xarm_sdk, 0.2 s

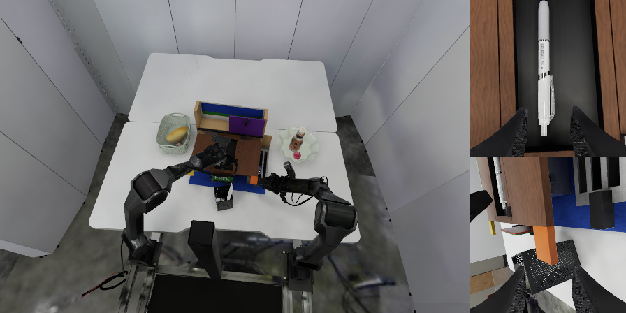R 288 -151 140, 21 84 -51, -12 -49 -86, 33. L 376 38 152, 42 -3 -91, -9 -100 0, 32. Camera -158 -44 1065, 52 3 -85, 9 -100 3
right.set_servo_cartesian([288.0, -150.5, 140.1, -120.3, 0.1, -14.0])
right.set_gripper_position(284)
left.set_servo_cartesian([375.9, 38.4, 151.6, -179.8, -24.6, -5.3])
left.set_gripper_position(277)

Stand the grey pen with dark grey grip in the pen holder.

right.set_servo_cartesian([287.8, -150.1, 141.4, -120.2, -0.1, -13.6])
right.set_gripper_position(290)
left.set_servo_cartesian([390.0, 39.0, 129.0, -180.4, -25.1, -4.6])
left.set_gripper_position(283)
